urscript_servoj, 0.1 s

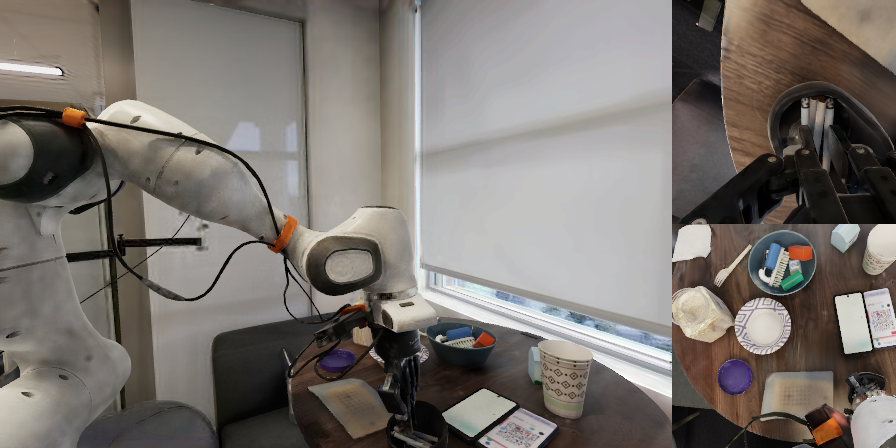R joints -24 -10 8 -134 -6 130 45, 483 -152 58, 7 -12 -99, 84 55 -1, 18. Camera 163 -556 411, 44 90 -7, 90 -44 -2
servoj([-0.4198, -0.1775, 0.1462, -2.3392, -0.0972, 2.2634, 0.7921])
rq_move(203)

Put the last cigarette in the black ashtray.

servoj([-0.4159, -0.2281, 0.1391, -2.2969, -0.0695, 2.1689, 0.7659])
rq_move(202)
